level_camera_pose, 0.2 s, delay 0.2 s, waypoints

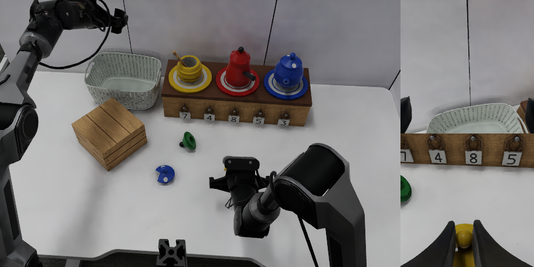R 89 828 534, -6 43 90, 100 4 5, 14. L -236 593 826, 24 56 79, 95 5 -32, 99. Camera 891, 0 79 61, 100 0 0
R522707383494543590600504505014 L441648457524556579595505468099

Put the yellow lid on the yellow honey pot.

R512685405463534586593514535000 L441648456526555579594504467100
